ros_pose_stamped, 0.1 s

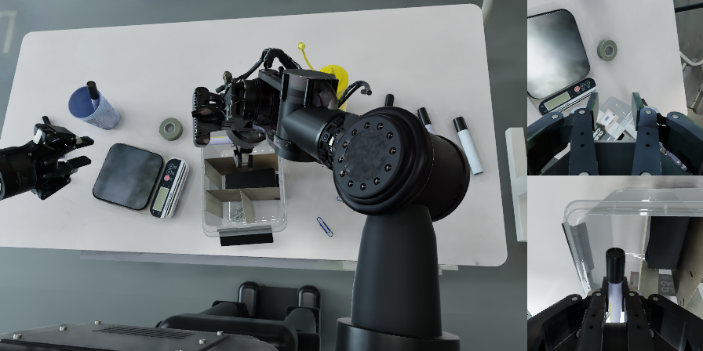R 411 -8 144, 13 37 -92, -98 -8 -17, 16. L 356 256 229, 51 -32 -80, 70 -38 60, 38. Camera 161 -193 851, 24 17 -95, 7 -98 -16
right_pose: {position: {x: 0.4114, y: -0.0079, z: 0.1444}, orientation: {x: -0.730, y: 0.654, z: 0.078, w: 0.184}}
right_gripper: {position: 0.0157}
left_pose: {position: {x: 0.3560, y: 0.2557, z: 0.2291}, orientation: {x: 0.817, y: 0.480, z: 0.148, w: 0.283}}
left_gripper: {position: 0.0385}

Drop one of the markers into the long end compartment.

right_pose: {position: {x: 0.4134, y: -0.0140, z: 0.1346}, orientation: {x: -0.735, y: 0.649, z: 0.075, w: 0.180}}
right_gripper: {position: 0.0000}
left_pose: {position: {x: 0.3653, y: 0.2797, z: 0.2332}, orientation: {x: 0.822, y: 0.484, z: 0.152, w: 0.260}}
left_gripper: {position: 0.0391}
